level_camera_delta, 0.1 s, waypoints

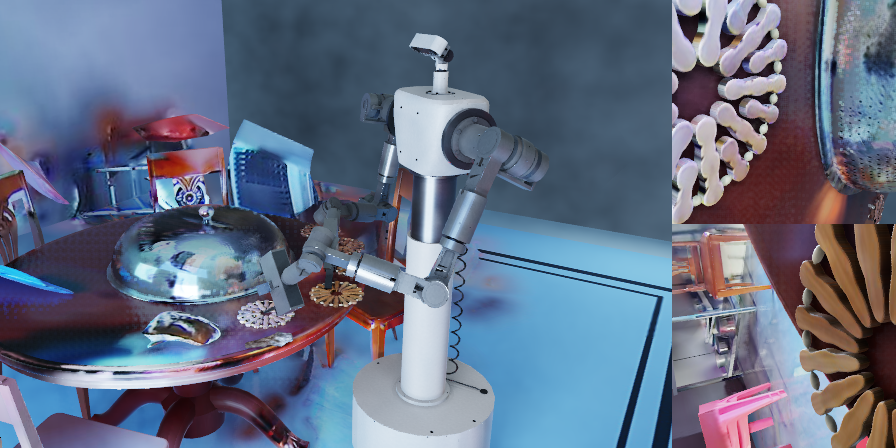R -26 821 1773, -6 46 -89, 2 89 46, 93. L -206 790 1586, -46 59 66, -34 -81 49, 94. Camera 882, 0 34 94, 100 0 0

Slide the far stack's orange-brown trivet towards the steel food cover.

R509503506501497500501 L500500500500500500500
